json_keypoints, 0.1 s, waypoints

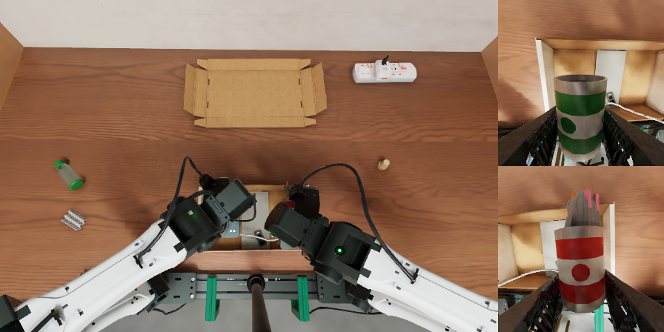R 149 -85 123, 34 10 -94, 2 -100 -10, 52. L 158 87 117, 20 -9 -98, 2 -100 9, 52. Camera 65 30 790, 32 -1 -95, 0 -100 1
{"right": {"points": [108.8, -96.9, 235.1, 148.8, -49.1, 126.3, 150.2, -121.1, 119.3]}, "left": {"points": [134.4, 97.4, 233.7, 158.7, 50.8, 119.9, 157.5, 122.8, 113.2]}}

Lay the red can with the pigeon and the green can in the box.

{"right": {"points": [109.0, -97.2, 235.2, 148.7, -55.8, 125.5, 150.0, -115.8, 120.0]}, "left": {"points": [134.8, 98.8, 233.8, 159.2, 58.6, 119.5, 157.9, 118.2, 113.9]}}
